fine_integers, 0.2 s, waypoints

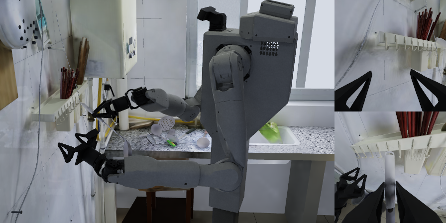R 504 414 551, 76 58 -29, 55 -81 -20, 26. L 504 599 509, 92 -12 38, -13 -99 0, 89. Camera -289 1618 1078, 34 -88 -34, -93 -36 0
50381,41398,55126,-21283,-4862,-14785,2565,50437,59921,50882,16944,-1039,25171,8932

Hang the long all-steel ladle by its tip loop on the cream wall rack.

52448,43191,55271,-21283,-4706,-14915,0,50393,59994,50948,17001,-1005,25108,8900
